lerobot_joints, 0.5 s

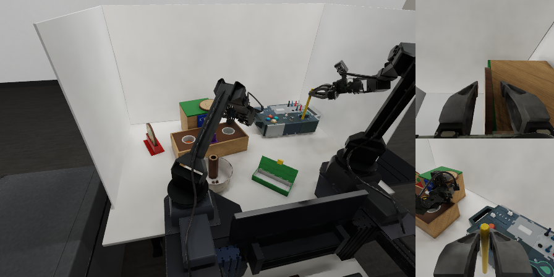R joints -40 -13 45 -105 -69 62, 344 -326 287, 70 59 -40, 65 -76 0, 11. L joints -45 51 -9 103 77 -46, 538 56 169, 89 46 -1, 0 -1 -100, 38. Camera -402 323 664, 79 -17 -59, -21 -98 0
{"right_j1.pos": -40.1, "right_j2.pos": -12.9, "right_j3.pos": 45.5, "right_j4.pos": -105.2, "right_j5.pos": -68.7, "right_j6.pos": 61.7, "right_grip.pos": 16, "left_j1.pos": -44.6, "left_j2.pos": 51.4, "left_j3.pos": -8.7, "left_j4.pos": 102.6, "left_j5.pos": 76.8, "left_j6.pos": -45.7, "left_grip.pos": 55}

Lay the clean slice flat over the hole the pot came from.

{"right_j1.pos": -40.1, "right_j2.pos": -12.9, "right_j3.pos": 45.5, "right_j4.pos": -105.2, "right_j5.pos": -68.7, "right_j6.pos": 61.7, "right_grip.pos": 0, "left_j1.pos": -44.7, "left_j2.pos": 50.9, "left_j3.pos": -8.5, "left_j4.pos": 102.4, "left_j5.pos": 76.8, "left_j6.pos": -46.1, "left_grip.pos": 55}
